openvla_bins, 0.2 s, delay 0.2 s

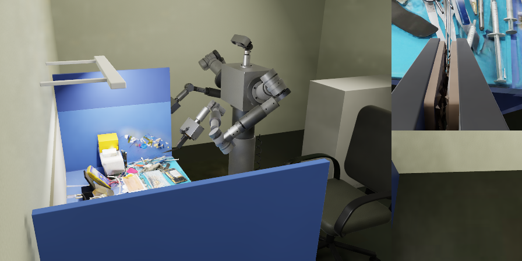R -253 -90 2341, -73 68 -4, -33 -30 89, 78. L -94 84 1942, -61 79 0, -41 -31 86, 1. Camera 838, 0 -94 -34

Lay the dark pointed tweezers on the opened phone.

128 128 128 128 128 128 254 129 126 125 128 128 128 0
